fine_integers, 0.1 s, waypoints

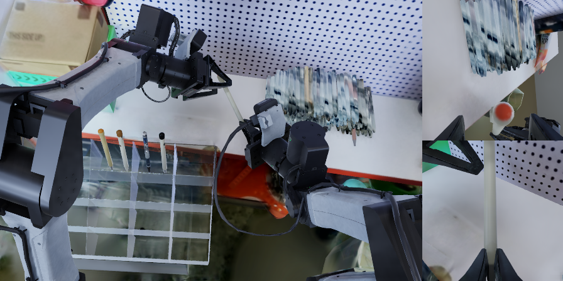R 354 -104 91, 79 50 -35, 54 -84 0, 8. L 426 -43 137, 13 -84 -53, -19 -54 82, 49. Camera -2 1 701, 46 -4 -89, -1 -100 4
35421,-10367,9092,-22565,-6550,-15653,797,42635,-4343,13668,21320,-1324,2575,4875

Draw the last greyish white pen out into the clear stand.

35421,-10213,9158,-22601,-6549,-15524,0,43002,-5274,13560,21271,-1397,2658,4954
